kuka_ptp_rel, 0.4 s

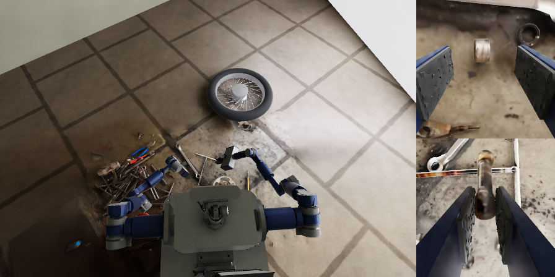R joints -63 83 61 -53 53 56 -65, 491 -74 124, 19 56 -80, 94 -35 -2, 15. L joints -110 -90 141 -60 -18 59 8, 467 169 52, 15 -21 -97, -79 -62 1, 52. Camera -140 31 1600, 49 -3 -87, -6 -100 0

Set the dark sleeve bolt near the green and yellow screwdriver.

R: PTP_REL {A1 -13.46, A2 -16.99, A3 4.20, A4 -4.73, A5 13.32, A6 -15.26, A7 1.78}
R: GRIP(0.0)
L: GRIP(51.7)
